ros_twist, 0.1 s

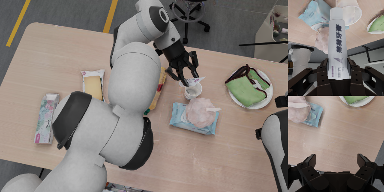R 350 -378 286, 0 0 -100, 25 -97 0, 85. L 530 -111 214, -55 -64 -54, 73 -68 7, 37. Camera 148 -2 1010, 34 6 -94, 18 -98 0

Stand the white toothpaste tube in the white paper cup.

right_twist: {linear: {x: 0.000, y: 0.000, z: 0.000}, angular: {x: 0.00, y: 0.00, z: 0.00}}
right_gripper: {position: 0.085}
left_twist: {linear: {x: 0.021, y: -0.034, z: 0.009}, angular: {x: -0.08, y: 0.18, z: 0.12}}
left_gripper: {position: 0.037}
